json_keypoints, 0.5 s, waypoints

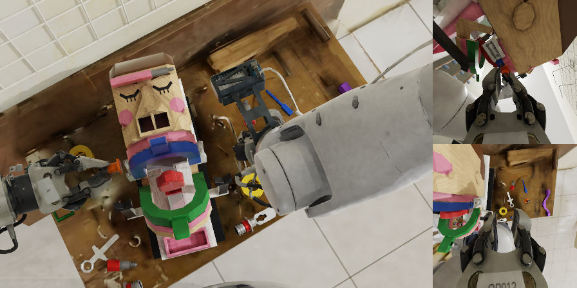R 395 -119 267, 46 5 -88, 16 -99 3, 31. L 404 120 235, 10 -97 -20, 88 -1 47, 14. Camera 175 1 1114, 25 -6 -97, -25 -97 0
{"right": {"points": [339.3, -125.1, 373.4, 391.0, -93.9, 266.5, 399.0, -144.7, 267.9]}, "left": {"points": [392.4, 236.4, 259.0, 419.4, 119.4, 242.9, 389.4, 119.7, 226.7]}}

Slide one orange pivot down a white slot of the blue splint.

{"right": {"points": [339.3, -125.0, 373.3, 391.0, -93.5, 266.5, 399.0, -145.1, 267.9]}, "left": {"points": [393.2, 225.4, 249.9, 414.7, 108.4, 231.5, 397.1, 108.3, 222.0]}}
